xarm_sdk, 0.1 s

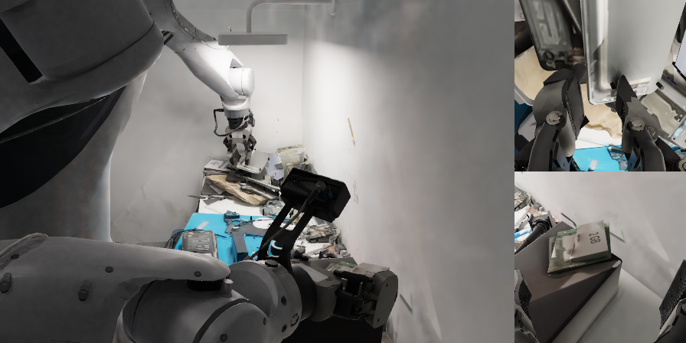R 254 -343 193, 94 25 -25, 26 -97 -1, 121. L 549 412 80, 12 7 -99, 69 -72 3, 24. Camera -85 -668 483, 51 80 -33, 84 -54 0
right.set_servo_cartesian([254.2, -342.5, 192.6, -177.8, -75.7, 12.7])
right.set_gripper_position(850)
left.set_servo_cartesian([549.0, 411.8, 80.1, 178.2, -7.6, 44.0])
left.set_gripper_position(172)

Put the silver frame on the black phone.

left.set_servo_cartesian([541.3, 408.3, 96.4, 172.5, -7.4, 44.2])
left.set_gripper_position(73)
